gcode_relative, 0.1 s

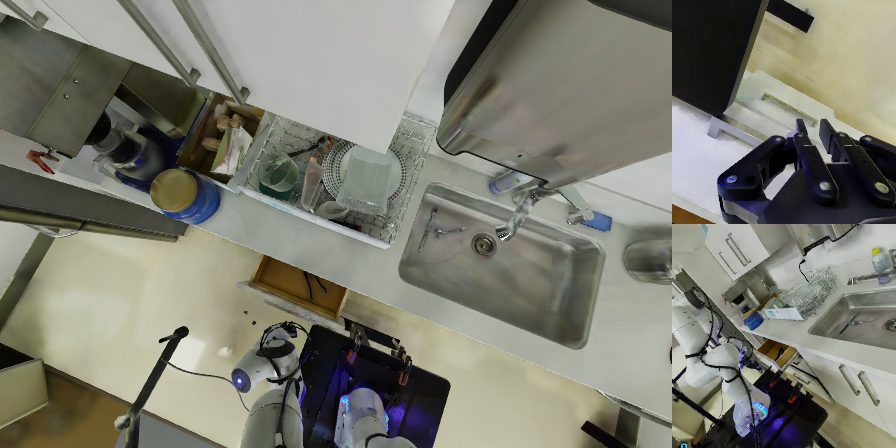R 380 -155 -114, -10 -24 -97, 89 41 -20, 22. Camera 290 -458 929, 6 -15 -99, -93 -36 0

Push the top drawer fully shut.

G91 G1 X0.1 Y0.0 Z-0.4 A0.0 B0.0 C0.0 S22.5
